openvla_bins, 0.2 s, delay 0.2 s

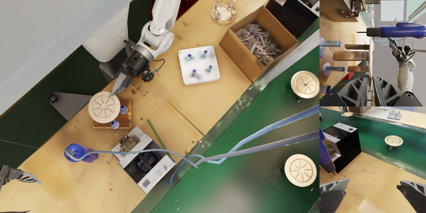R -353 250 712, 78 31 54, -23 95 -21, 79. L -161 -44 872, -60 79 -14, -3 -20 -98, 4. Camera 968, 0 -24 -97

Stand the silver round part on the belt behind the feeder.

128 128 128 128 128 128 255 128 128 128 128 128 128 0
